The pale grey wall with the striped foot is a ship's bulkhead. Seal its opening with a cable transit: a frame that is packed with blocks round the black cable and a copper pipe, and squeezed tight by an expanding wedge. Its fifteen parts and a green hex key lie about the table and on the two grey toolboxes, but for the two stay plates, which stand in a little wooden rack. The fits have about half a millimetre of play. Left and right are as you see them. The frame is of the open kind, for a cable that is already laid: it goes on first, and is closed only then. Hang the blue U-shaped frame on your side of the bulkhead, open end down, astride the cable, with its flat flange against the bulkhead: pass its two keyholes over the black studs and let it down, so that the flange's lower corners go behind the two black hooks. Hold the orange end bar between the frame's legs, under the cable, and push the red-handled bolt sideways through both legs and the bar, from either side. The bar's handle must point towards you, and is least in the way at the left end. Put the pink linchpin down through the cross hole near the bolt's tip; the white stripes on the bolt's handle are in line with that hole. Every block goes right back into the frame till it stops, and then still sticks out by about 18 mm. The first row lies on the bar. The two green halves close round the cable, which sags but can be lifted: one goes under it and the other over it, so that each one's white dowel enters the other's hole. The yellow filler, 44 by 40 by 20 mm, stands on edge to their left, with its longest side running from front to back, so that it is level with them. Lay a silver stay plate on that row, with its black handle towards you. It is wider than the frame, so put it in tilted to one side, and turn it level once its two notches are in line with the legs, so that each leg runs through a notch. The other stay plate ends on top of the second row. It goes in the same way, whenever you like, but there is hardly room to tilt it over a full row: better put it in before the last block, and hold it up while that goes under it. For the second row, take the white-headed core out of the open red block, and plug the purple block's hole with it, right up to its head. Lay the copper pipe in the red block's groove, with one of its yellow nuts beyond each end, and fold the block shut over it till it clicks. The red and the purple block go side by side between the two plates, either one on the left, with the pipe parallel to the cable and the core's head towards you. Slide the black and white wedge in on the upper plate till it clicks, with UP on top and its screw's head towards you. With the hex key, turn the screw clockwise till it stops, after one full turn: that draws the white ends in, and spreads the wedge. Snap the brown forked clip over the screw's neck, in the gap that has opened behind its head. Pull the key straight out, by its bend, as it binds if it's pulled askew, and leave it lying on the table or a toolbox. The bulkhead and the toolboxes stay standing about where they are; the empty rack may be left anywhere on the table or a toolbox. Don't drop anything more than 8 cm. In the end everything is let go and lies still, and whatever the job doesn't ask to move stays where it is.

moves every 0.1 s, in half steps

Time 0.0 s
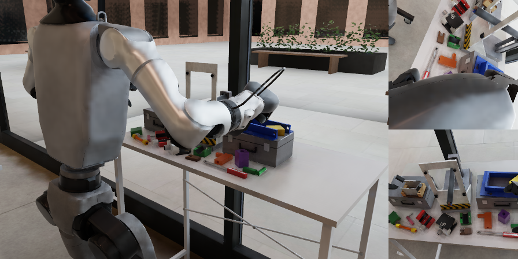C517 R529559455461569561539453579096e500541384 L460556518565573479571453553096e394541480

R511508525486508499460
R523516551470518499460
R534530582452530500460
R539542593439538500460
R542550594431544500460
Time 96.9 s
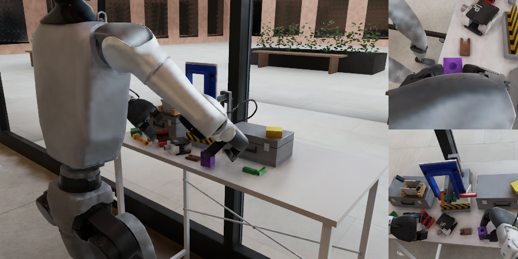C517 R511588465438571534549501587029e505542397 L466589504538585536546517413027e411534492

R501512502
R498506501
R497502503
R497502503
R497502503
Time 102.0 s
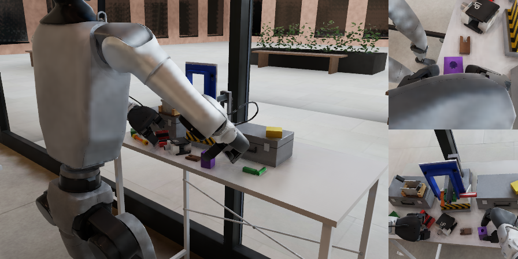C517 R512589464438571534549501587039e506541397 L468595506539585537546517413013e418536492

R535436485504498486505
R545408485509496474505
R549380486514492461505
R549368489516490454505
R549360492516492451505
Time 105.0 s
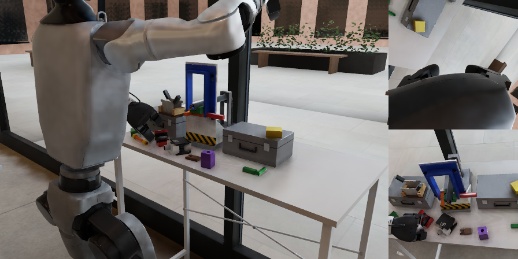C517 R546495455532575558499439579040e510504383 L465592505535586536546518413013e414533493

R502502499500500500505 L521480500501500492490
R500498500500500500505 L519482507502500493490
R498498501500500500505 L518482508503500492490
R500500500500500500505 L518484508503500492490
R500504500500500500505 L514488507502500493490
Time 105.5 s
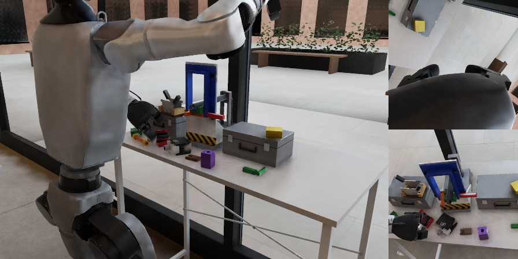C517 R546495455532575558499439579040e510504383 L467590506537586536546517413013e414533493

R500502500500500500505 L508492503
R500498500500500500505 L504496502
R500496500500500500505
R500500500500500500505
R498502501500500500505
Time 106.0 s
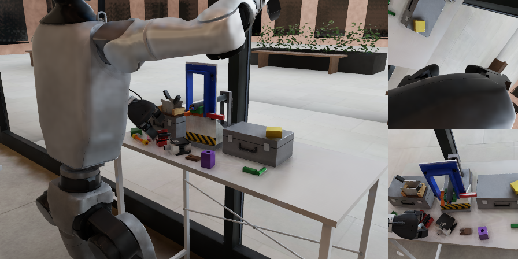C517 R546495455532575558499439579040e510504383 L468590506538585536546517413013e415532493

R500502500500500500505
R500500500500500500505
R500500500500500500505 L503498497499498498490e500500500
R500500500500500500505 L515494490495496494490e502504499
R500500500500500500505 L530490477487492485490e503508497
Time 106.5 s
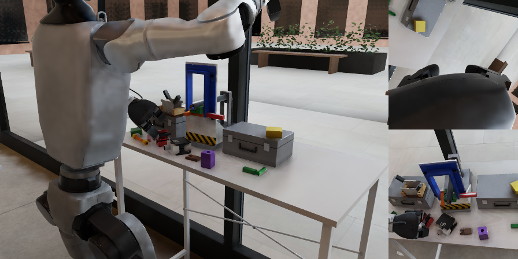C517 R546495455532575558499439579040e510504383 L470589505540585536548514413013e415533493

R500500500500500500505 L547482462479488476490e505514493
R500500500500500500505 L556478451471482470490e505518490
R500500500500500500505 L563470448461476465490e505522488
R500500500500500500505 L567462446456468462490e505524485
R500500500500500500505 L566456448449462462490e505528482
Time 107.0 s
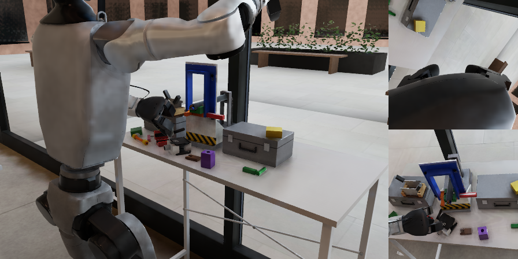C517 R546495455532575558499439579040e510504383 L483583495555581523561480424013e417537491

L563452450442458463490e507528481
L558452457434456467490e507530478
L549458462429454474490e509530476
L542466466425454481490e507530475
L533474468422454486490e507528475
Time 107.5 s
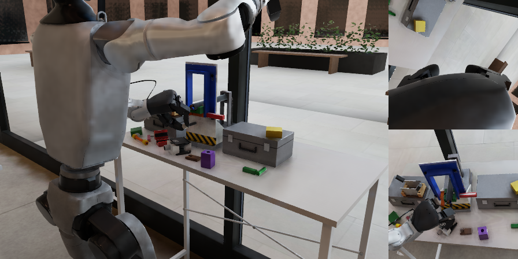C517 R546495455532575558499439579040e510504383 L494574487565576508572442463013e418543486

L525484468420458493490e506528473
L517494464419462499490e503526473
L511500461422468505490e503524473
L507504457426476506490e505522475
L505508454433482508490e503518476
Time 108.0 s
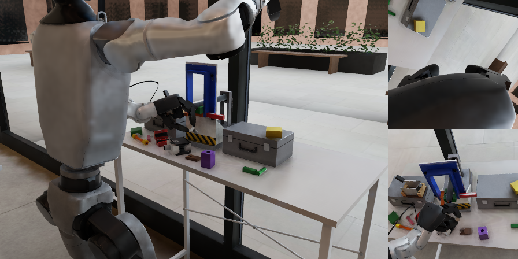C517 R546495455532575558499439579040e510504383 L498573482566573484575438523013e420548481

L502508451440488507490e503516479
L502506453448492508490e503514482
L500504460461496507490e502510485
L501500470476498503490e501508489
L500498476489502499490e499504493
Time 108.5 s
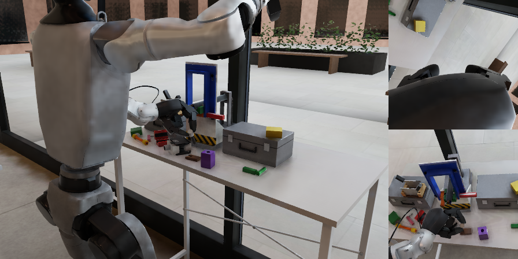C517 R546495455532575558499439579040e510504383 L498576475564568465575456549013e420550478

L501496483
L500496484
L500496484
L500496484
L500496484
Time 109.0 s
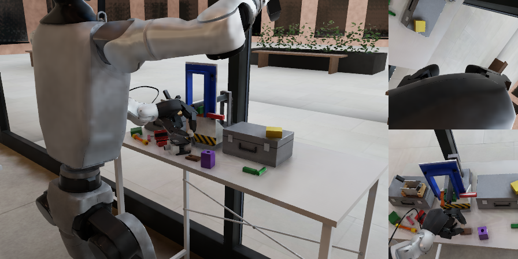C517 R546495455532575558499439579040e510504383 L498575475564568464575456550013e420550477

L501498489
L502498493
L502498496
hold
hold
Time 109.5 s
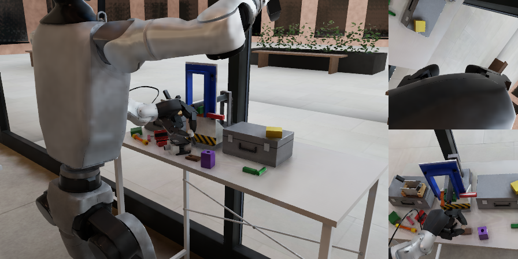C517 R546495455532575558499439579040e510504383 L498575474564567463575455549013e421550477

L503498500496496501490e504500499
L514494501483488504490e517500496
L528488499464480507490e533500492
L539484493451476511490e545500490
L535486483445478516490e548498488
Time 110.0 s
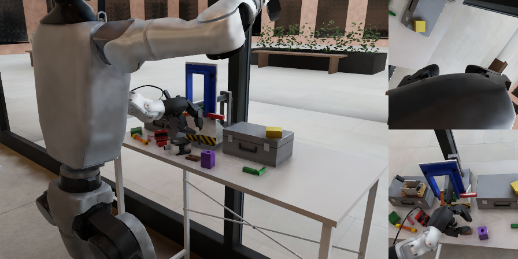C517 R546495455532575558499439579040e510504383 L502573472566562458571466561013e425551476

L527494476449482518490e540496489
L515498481463490516490e529496493
L506500492481494509490e514496498
L500500500494498505490
L501500502
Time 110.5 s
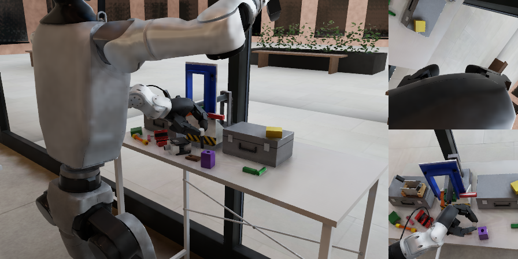C517 R546495455532575558499439579040e510504383 L505572468564557449568488572013e430550474

hold
L503496500
L503498500
hold
hold
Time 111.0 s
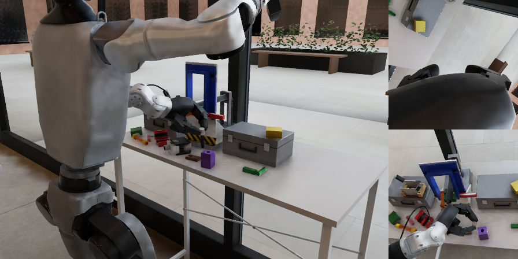C517 R546495455532575558499439579040e510504383 L506572469564557449568488572013e431550474

L502500499497500500490e501498502
L505498493494502500490e507496505
L509498486492502499490e511490509
L512498484487502501490e516484515
L511500482484502503490e519480518
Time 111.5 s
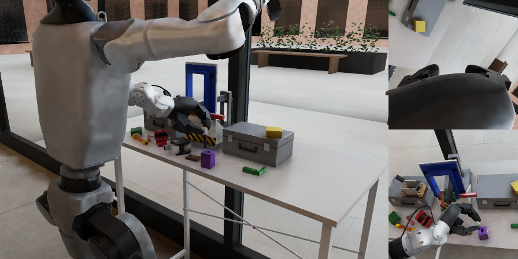C517 R546495455532575558499439579040e510504383 L508571467564554445569491572013e433548476

L511500485481500506490e520478520
L509502489481496506490e520476520
L507502496480492507490e520474520
L507504502482488507490e517474517
L505504506484488509490e516478515
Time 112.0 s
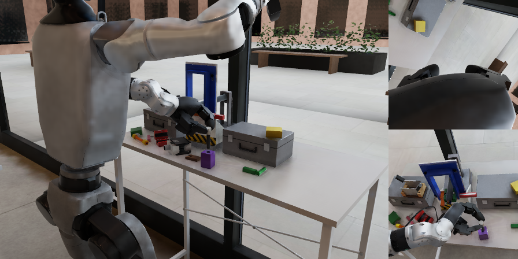C517 R546495455532575558499439579040e510504383 L510570465564550441567503574013e437543480

L502504509488488508490e512482511
L502502509491492505490e507488508
L501502507495494504490e503494503
L501500507
L501500507
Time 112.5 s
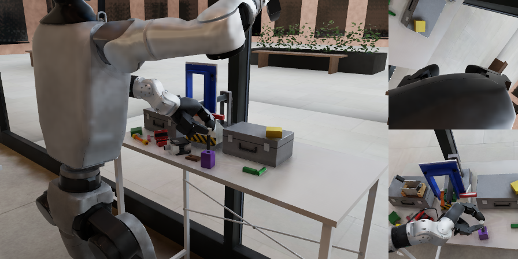C517 R546495455532575558499439579040e510504383 L510571465564549441564508577013e439541482

L501498507
L501498507
L501498504
L501498504
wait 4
L498504504500498497490
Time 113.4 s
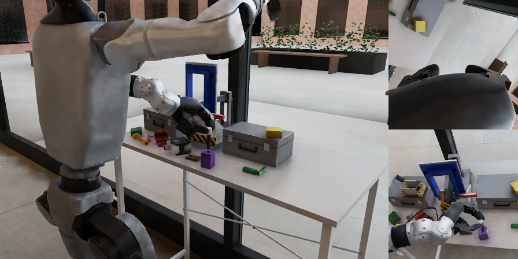C517 R546495455532575558499439579040e510504383 L510571466565549442563509577013e439541482

L498508507
L498510507
L497512505502500499490
L495516504500500497490
L496514501
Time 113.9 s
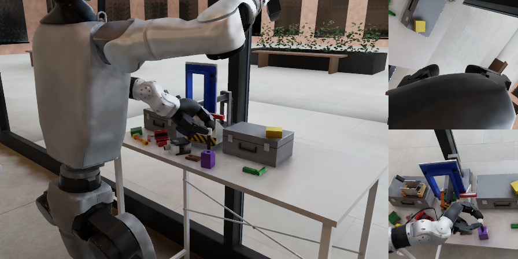C517 R546495455532575558499439579040e510504383 L510572468567547443562507578013e438541482

L497514497
L498516494
L496520495
L498522494
L498524494
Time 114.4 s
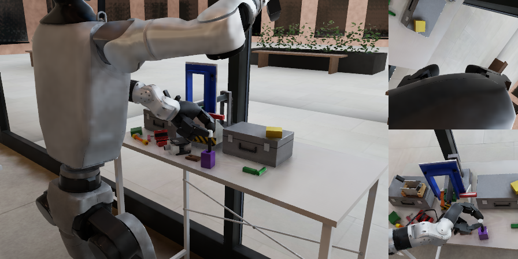C517 R546495455532575558499439579040e510504383 L511573468569545443562505579013e438542481

L493526495
L500500500500500500490
L500500500500500500490
hold
hold
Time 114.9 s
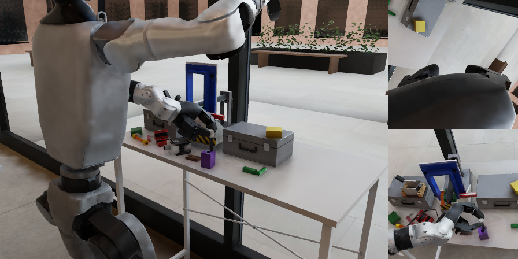C517 R546495455532575558499439579040e510504383 L512573468569545443562505579013e438542480

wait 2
L499498498
L499494498
L500494497
L500496497
hold
L500496497
L500496497
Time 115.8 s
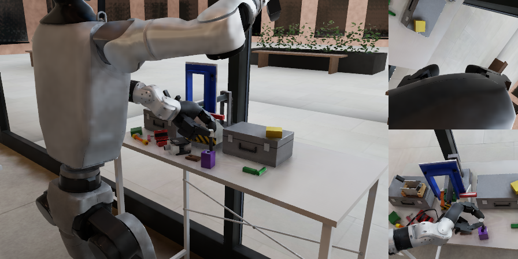C517 R546495455532575558499439579040e510504383 L512573468569545443562505579013e438542480

hold
hold
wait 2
L496500498500500503490
L492502497
L490502495500500506490
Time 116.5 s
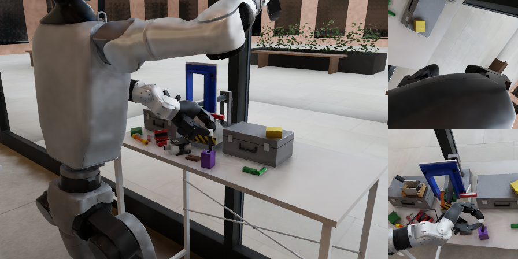C517 R546495455532575558499439579040e510504383 L511572468568545443562505579013e438542481

L490504495498500507490
L492510494498500507490
L496512495
L497516497
L497520497
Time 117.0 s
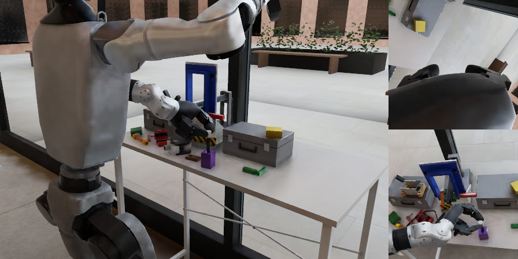C517 R546495455532575558499439579040e510504383 L510574467568547443561508579013e438542481

L497524500
L497524500
L497522500
L497520497
L497522497
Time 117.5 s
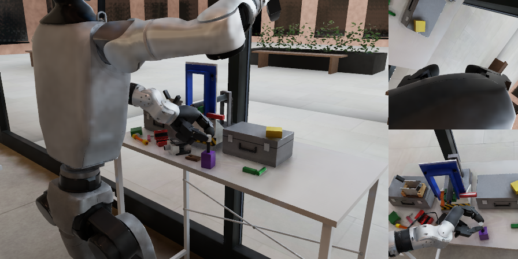C517 R546495455532575558499439579040e510504383 L510577467568547443561508579013e438543479

L497520497
L496520498
L496522498
L496520498
L497522497
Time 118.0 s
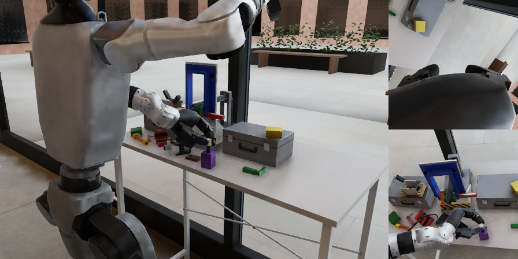C517 R546495455532575558499439579040e510504383 L510579467568547443561508579013e438544478

L497522497
L497520497
L496520498
L496522498
L495522497
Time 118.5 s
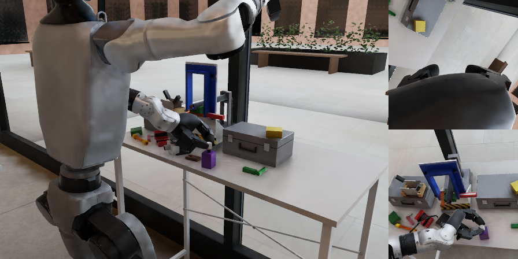C517 R546495455532575558499439579040e510504383 L510582467568547443561507579013e438545477

L496522498
L496522501
L496518501
L494514500
L495510497
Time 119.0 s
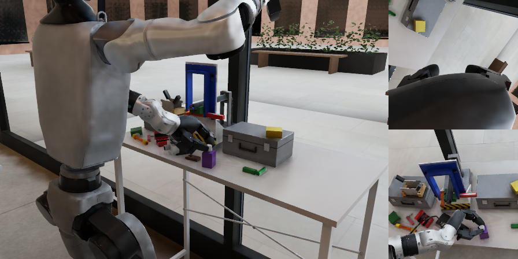C517 R546495455532575558499439579040e510504383 L511584468568546443561507579013e439545476

L495510497
L495510497
L496508495
L496508495
L495506497
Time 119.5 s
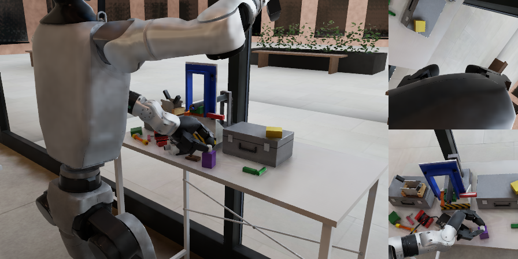C517 R546495455532575558499439579040e510504383 L511584468568546443561506579013e439545476

L500500500500500500490
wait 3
L500500500500500500540
L500500500500500500540
L501500502500500500540
L503498503502500499529
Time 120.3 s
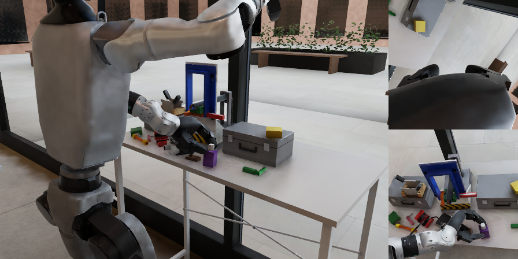C517 R546495455532575558499439579040e510504383 L511584467568546443561506579039e439545476

L500500503501500502521
L497502503501500502515
L498502501498500501511
L500500500500500500508
L498502501500500500507
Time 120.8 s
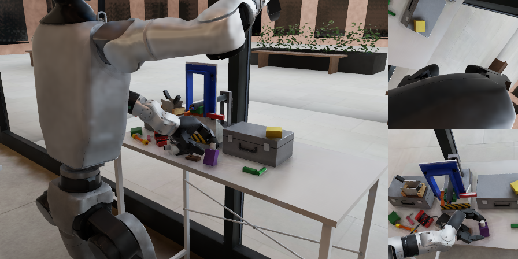C517 R546495455532575558499439579040e510504383 L511584468568546443561506579051e439545476

L498502501500500500506
L500502500498500501505
L502498499499500498505
L494484508500498497505
L485474516500498497505
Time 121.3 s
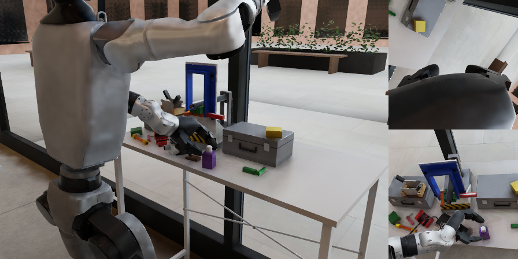C517 R546495455532575558499439579040e510504383 L509584469567548444561507579053e437545477

L465468517516502500500
L450468509531508502500
L428476512550516509500
L415484515564522516500
L408492538569524522500
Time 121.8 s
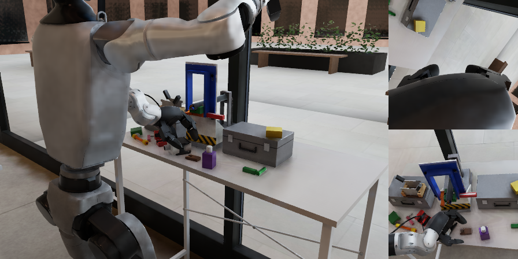C517 R546495455532575558499439579040e510504383 L496581474560566455566491575053e428542486

L410494555569526525500
L414498578567522532500
L419500589567520537500
L424502598565516541500
L425504603565514541500
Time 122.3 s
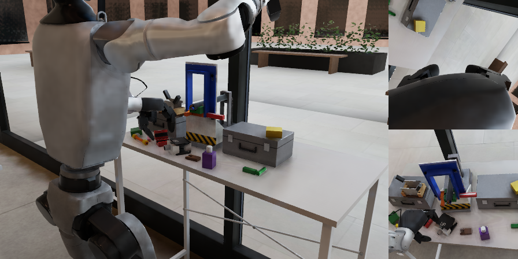C517 R546495455532575558499439579040e510504383 L477581491534593488581478554053e420529495

L428506603564512543500
L431508603565510544500
L432514604566508546500
L432518607568506547500
L436524606568508547500
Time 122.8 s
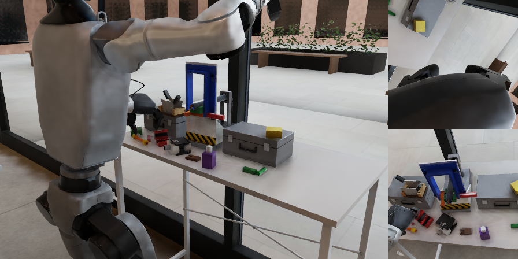C517 R546495455532575558499439579040e510504383 L460586513499594534592488536053e422525496

L439526604568508547500
L447522594558508542500
L450518583551504538500
L469506556533502522500
L484498533518502511500
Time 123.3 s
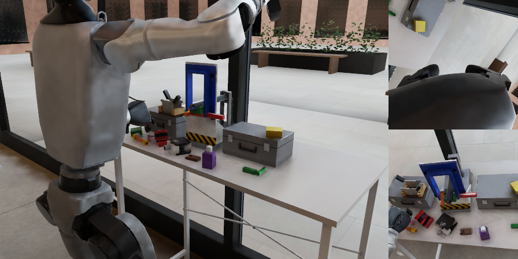C517 R546495455532575558499439579040e510504383 L452591527480575563596501529053e426531493

L493490519508500503500
L495492512
L498492513
L498492513
L499492511
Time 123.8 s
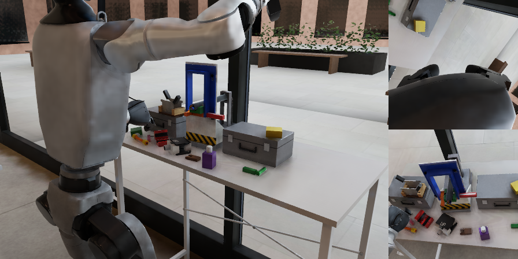C517 R546495455532575558499439579040e510504383 L451591529479573565596501530053e426531493

L500494506
L500496503
hold
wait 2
L500506503
L501510507
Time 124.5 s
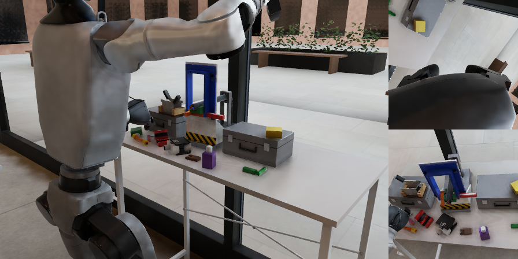C517 R546495455532575558499439579040e510504383 L451590530479573565596501529053e426531493

L501514510
L498518510
L497516505
L495516507
L495516507
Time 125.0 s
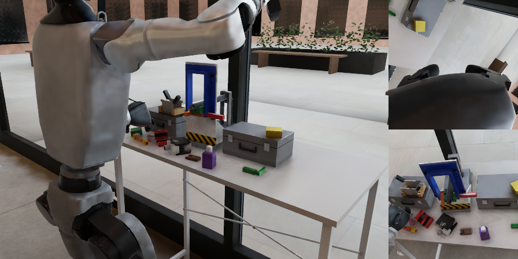C517 R546495455532575558499439579040e510504383 L451593532480573566596501529053e427534492

L495518507
L495518507
L494514505
L495508504
L496504501
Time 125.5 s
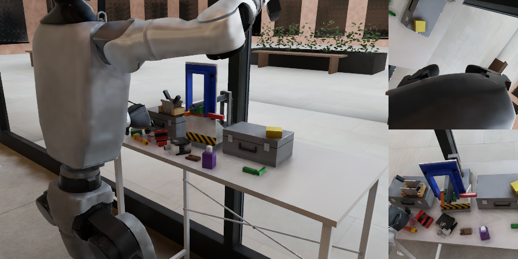C517 R546495455532575558499439579040e510504383 L451595533480572566596501529053e427536490

L499506498
L497506497
L496504498
L496502498
L497502500
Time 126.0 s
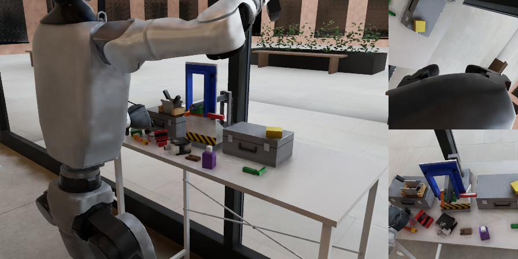C517 R546495455532575558499439579040e510504383 L451595533480573566596501529053e427537490

hold
hold
L500500500500500500460
L500500500500500500460
L500500500500500500460
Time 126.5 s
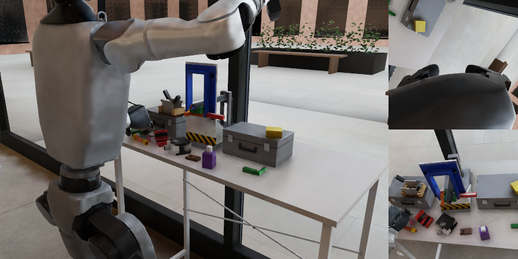C517 R546495455532575558499439579040e510504383 L450596533479573565596501529040e427537490

L500500500500500500464
L500500500500500500464
L500500500500500500464
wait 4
R488512505500490516516 L497482497
R478524511502482533516 L496464493499502498490
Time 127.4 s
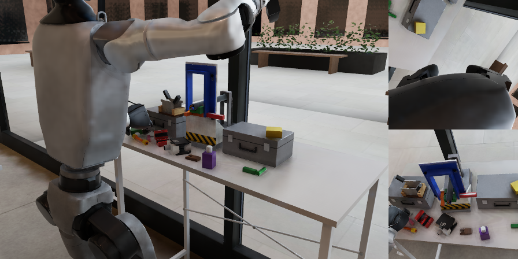C517 R546495455531575558499439579042e510504383 L450595533479573565596501530040e426536491

R463540519505470554514 L506442476479508482490
R456546520508464564510 L520434459458514465490
R450550519509460572508 L535434440441520451490
R449548518509458572506 L554442421434524446490
R448548519511458573506 L561442415432526443490
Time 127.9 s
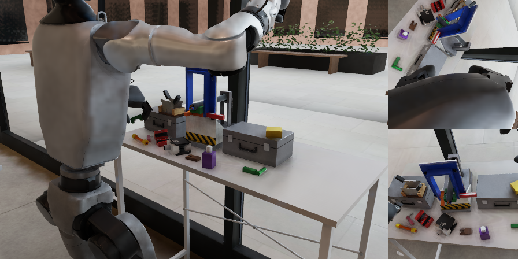C517 R536506460479574563508437577051e512511386 L451581528501590544596486526040e416518498

R448552516509458572505 L564440415432528443490
R448554516509460572505 L564438415433528442490
R447552515512460572505 L565434417433526442490
R444552515512460572505 L565430419435524440490
R442552513512458572505 L562426422435524440490
